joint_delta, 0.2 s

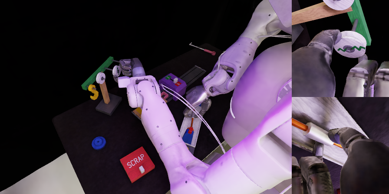R joints 96 -18 -43 107 -86 0 -30, 281 50 24, -16 0 -99, -83 -53 13, 15, tips -52 -84 193, -47 -103 193, -28 -77 100, -9 -79 93, 10 -87 83. L joints 18 -27 81 101 124 -11 15, 573 268 241, 90 40 -19, 44 -82 37, 43, tips -53 71 198, -54 127 200, -23 75 103, -3 77 97, 16 85 87. Camera 59 525 703, 52 -42 -75, -63 -78 -1

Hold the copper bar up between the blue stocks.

R532500497504482519564485 L500500500500500500500457t500500500i500500500
